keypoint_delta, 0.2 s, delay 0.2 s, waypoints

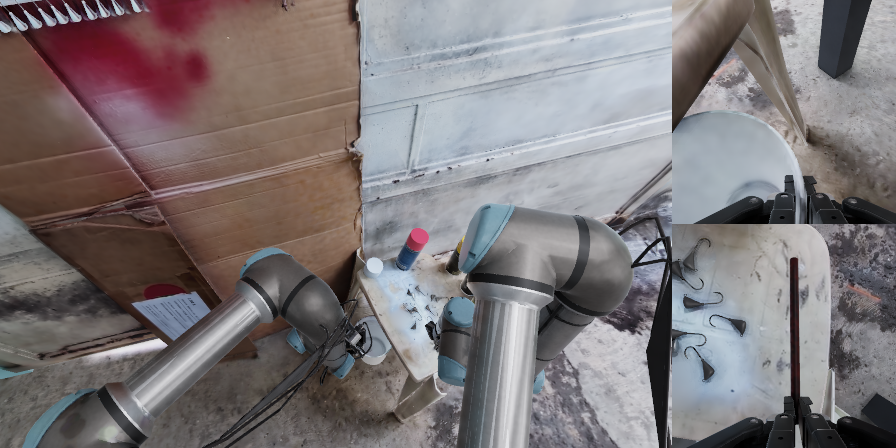R 259 1111 276, 1 100 -3, 58 -3 -82, 7. L 16 1301 307, 45 83 -34, -69 8 -72, 10. Camera 1663, -5 82 57, 100 6 0

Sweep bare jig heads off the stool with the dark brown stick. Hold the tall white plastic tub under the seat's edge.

R500500500504500494496500506 L509496500508499506494500492
